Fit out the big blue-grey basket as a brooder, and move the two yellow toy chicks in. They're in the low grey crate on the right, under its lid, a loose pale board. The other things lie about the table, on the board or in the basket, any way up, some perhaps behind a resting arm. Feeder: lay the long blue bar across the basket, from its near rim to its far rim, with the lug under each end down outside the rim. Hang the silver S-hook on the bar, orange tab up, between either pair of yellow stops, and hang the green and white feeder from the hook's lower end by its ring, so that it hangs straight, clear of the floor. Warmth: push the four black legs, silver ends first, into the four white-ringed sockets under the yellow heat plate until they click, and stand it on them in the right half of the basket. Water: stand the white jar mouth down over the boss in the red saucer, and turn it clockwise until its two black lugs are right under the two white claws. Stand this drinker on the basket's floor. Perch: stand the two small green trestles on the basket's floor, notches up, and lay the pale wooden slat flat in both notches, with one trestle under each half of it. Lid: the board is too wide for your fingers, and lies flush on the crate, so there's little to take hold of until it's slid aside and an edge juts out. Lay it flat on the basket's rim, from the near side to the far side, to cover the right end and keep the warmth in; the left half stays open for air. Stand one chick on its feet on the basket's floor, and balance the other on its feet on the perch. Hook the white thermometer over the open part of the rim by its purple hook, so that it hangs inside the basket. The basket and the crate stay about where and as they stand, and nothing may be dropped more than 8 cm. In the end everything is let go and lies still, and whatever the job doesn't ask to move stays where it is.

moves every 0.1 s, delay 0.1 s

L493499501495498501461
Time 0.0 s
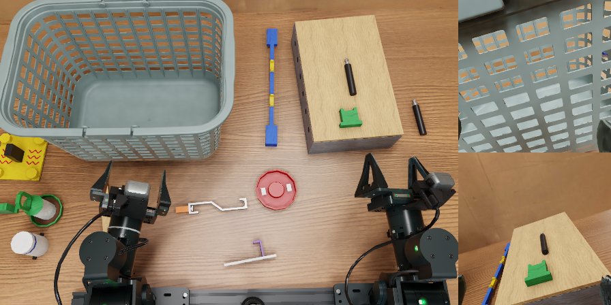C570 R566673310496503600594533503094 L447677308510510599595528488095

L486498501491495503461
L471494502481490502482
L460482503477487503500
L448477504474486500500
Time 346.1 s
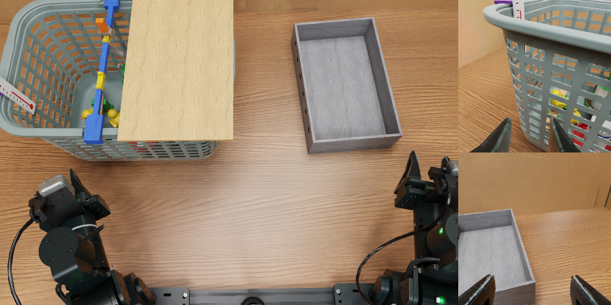C570 R580668308521518596598499479053 L416668302457518588589497545025

hold
hold
hold
hold
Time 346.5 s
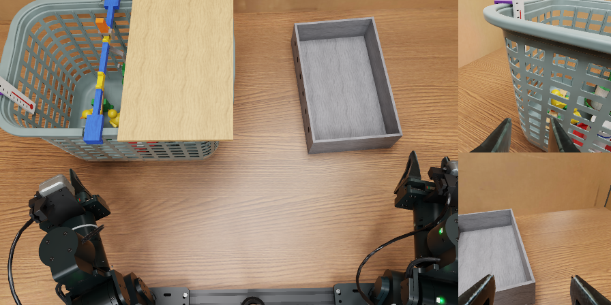C570 R580668308521518596598499479053 L416668302457518588589497545025

hold
hold
hold
hold
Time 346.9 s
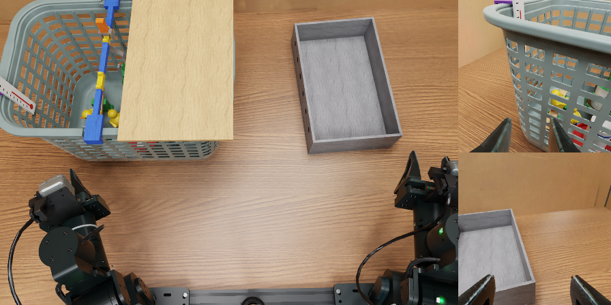C570 R580668308521518596598499479053 L416668302457518588589497545025

done
